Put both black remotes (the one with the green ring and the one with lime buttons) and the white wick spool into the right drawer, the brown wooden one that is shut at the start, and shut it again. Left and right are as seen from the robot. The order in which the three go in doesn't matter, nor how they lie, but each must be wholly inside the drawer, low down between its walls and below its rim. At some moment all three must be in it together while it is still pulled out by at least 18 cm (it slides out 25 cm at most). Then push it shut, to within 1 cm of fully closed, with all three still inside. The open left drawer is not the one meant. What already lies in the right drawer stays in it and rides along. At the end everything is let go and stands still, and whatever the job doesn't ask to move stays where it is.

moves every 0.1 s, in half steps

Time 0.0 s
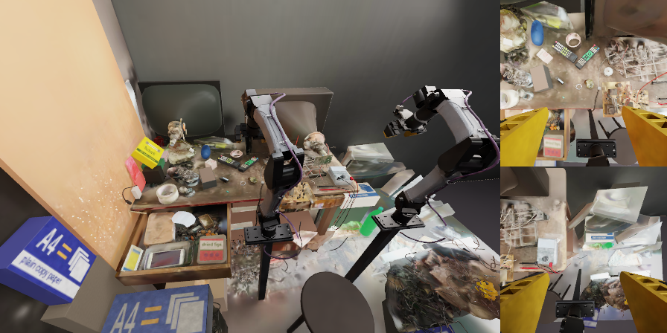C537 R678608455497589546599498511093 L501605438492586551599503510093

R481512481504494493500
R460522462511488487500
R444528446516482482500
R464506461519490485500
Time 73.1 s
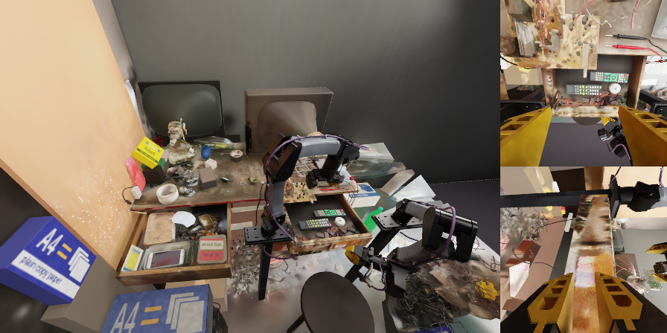C537 R607701359415516550486401507024 L577644404499598520599498515086

L406464499496510505500
L428474494496512505500
L438480490494512504507
L446484491494510504507
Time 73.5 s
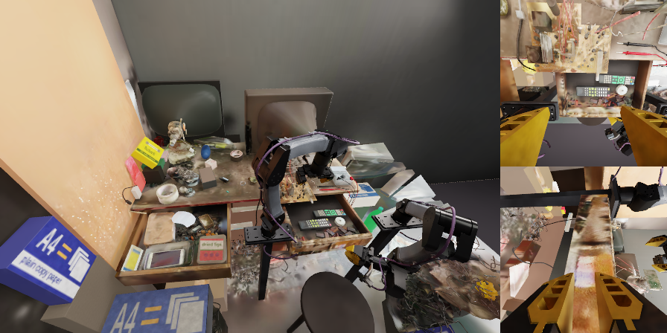C537 R607701359415516550486401507024 L567640406498598520599499514092

L448484492494510504500
L454482487495510503500
L460484487496510501500
L464486486496508501500
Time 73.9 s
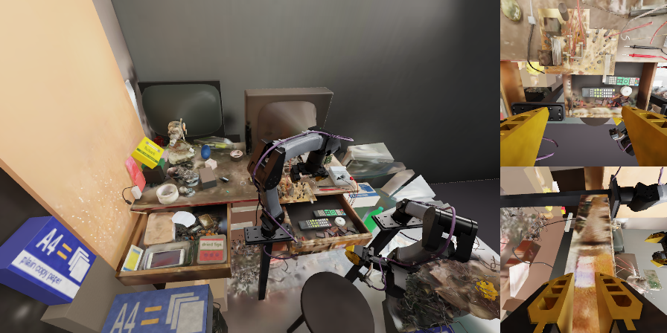C537 R607701359415516550486401507024 L561638406498598521599499514093

L468488488494508500500
L471490486493508502500
L473490487494508500500
L474490483494508500500
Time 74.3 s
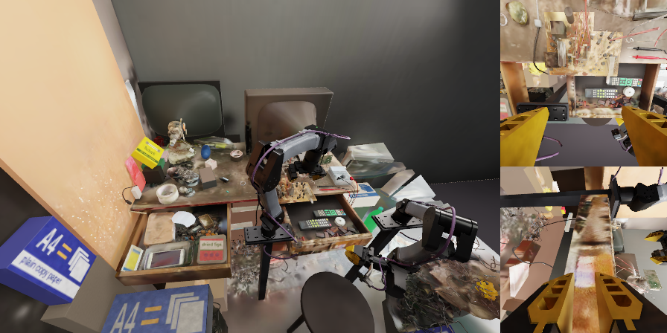C537 R607701359415516550486401507024 L558637407497598521599500514093

L480490483494508500500
L485492482494508500500
L490494484494508500500
L492494485494506498500
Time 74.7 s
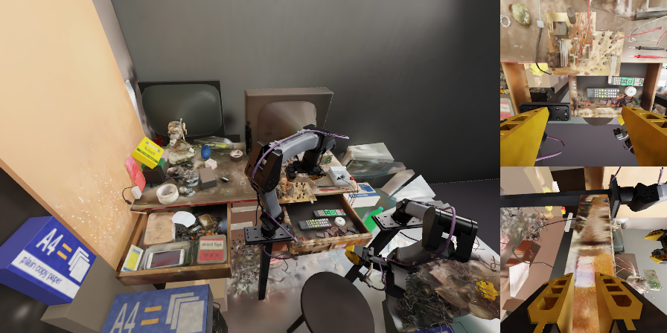C537 R607701359415516550486401507024 L557637407496598520599501513093

L492494485494506498500
L492494485494506498500
L494494487496504499500
L495496490
